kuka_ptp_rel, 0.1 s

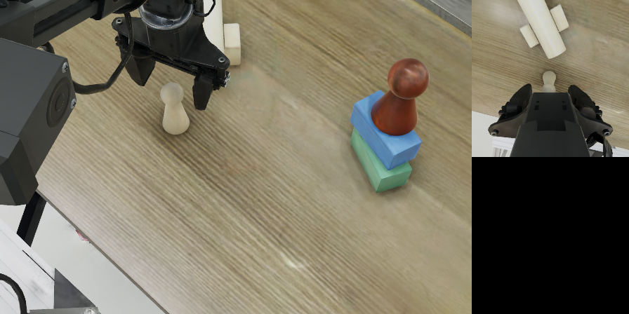R joints 24 4 31 0 54 5, 251 112 71, 1 1 -100, 32 -95 -1, 48. Camera 24 -171 601, 35 32 -88, 68 -73 0

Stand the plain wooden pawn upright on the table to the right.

PTP_REL {A1 -0.01, A2 0.81, A3 0.45, A4 -0.04, A5 -0.84, A6 -0.13}
GRIP(37.5)
